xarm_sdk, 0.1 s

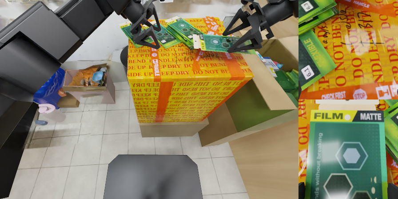R 588 -237 77, 8 58 -81, 100 -9 2, 83. L 626 0 66, -5 -69 -72, -100 7 0, 99. Base. Camera 219 26 327, 50 0 -87, 1 -100 0
right.set_servo_cartesian([588.4, -237.0, 76.7, 178.3, -36.1, 85.6])
right.set_gripper_position(703)
left.set_servo_cartesian([626.1, 0.2, 65.7, 179.9, -44.0, -94.2])
left.set_gripper_position(844)
base.move(0.0, 0.0, 0.0)

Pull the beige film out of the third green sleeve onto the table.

right.set_servo_cartesian([589.6, -243.7, 68.6, 179.3, -35.4, 84.1])
right.set_gripper_position(653)
left.set_servo_cartesian([618.7, -32.9, 68.9, 180.7, -44.6, -96.3])
